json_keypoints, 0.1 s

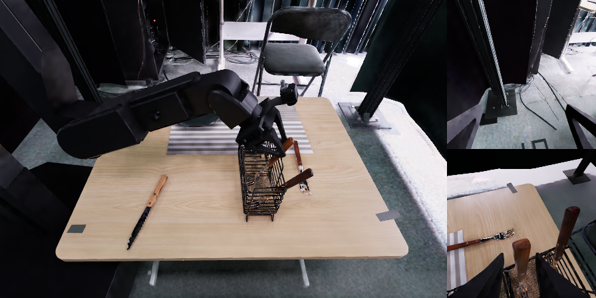R 38 -779 178, -18 -76 -63, -98 19 4, 36. L 554 223 186, 94 -1 -35, -1 -100 2, 99. Base. Camera -302 -690 534, 67 7 -74, 12 -99 2
{"right": {"points": [58.7, -687.8, 253.6, 65.1, -784.0, 177.0, 10.3, -773.2, 179.2]}, "left": {"points": [441.5, 224.8, 227.4, 553.6, 163.4, 186.9, 554.4, 282.7, 184.2]}, "base": [0.0, 0.0, 0.000]}

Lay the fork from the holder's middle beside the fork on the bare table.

{"right": {"points": [58.7, -688.0, 254.1, 64.1, -784.1, 177.4, 11.3, -773.6, 179.6]}, "base": [0.0, 0.0, 0.001]}
